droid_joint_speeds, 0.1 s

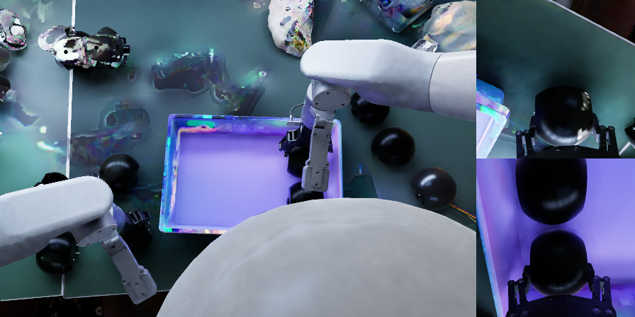R joints 90 25 -127 -85 -3 -26 53, 360 -112 45, -17 2 -98, 9 100 0, 70. L joints -83 69 129 -126 30 3 -56, 214 261 40, 0 1 -100, -48 88 1, 68. Camera 110 44 899, 27 -1 -96, -5 -100 0

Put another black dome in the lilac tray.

[0.04, 0.02, 0.01, -0.02, 0.03, -0.01, 0.03, 0.00, -0.03, 0.04, -0.01, -0.03, -0.01, -0.04, -0.04, 0.62]
